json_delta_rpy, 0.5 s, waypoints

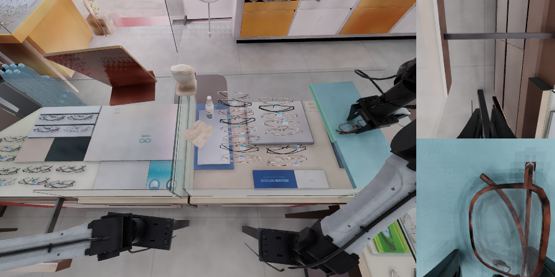R 394 -465 247, 1 1 -100, -96 -29 -1, 51. L -111 688 176, 11 11 -99, 99 9 12, 9. Camera 52 0 767, 43 8 -90, 9 -99 -4

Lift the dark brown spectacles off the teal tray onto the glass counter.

{"right": {"position": {"x": -5.7, "y": 5.3, "z": -9.0}, "rotation": {"roll": 0.8, "pitch": 1.0, "yaw": 0.5}, "grip": 0.51}, "left": {"position": {"x": 75.7, "y": 20.5, "z": -23.6}, "rotation": {"roll": -1.8, "pitch": -15.0, "yaw": -1.0}, "grip": 0.16}}
